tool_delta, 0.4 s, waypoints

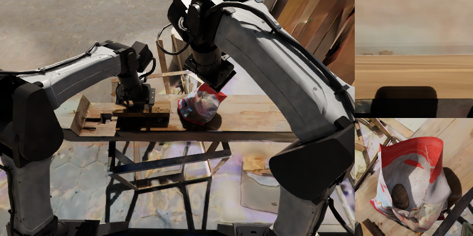R 90 359 343, 22 90 37, 71 11 -70, 69. L -149 527 367, -1 100 8, 100 2 -2, 84. Camera 585, -1 86 50, 100 1 0

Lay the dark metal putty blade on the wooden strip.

R500500500500500500499 L501503502498501500493
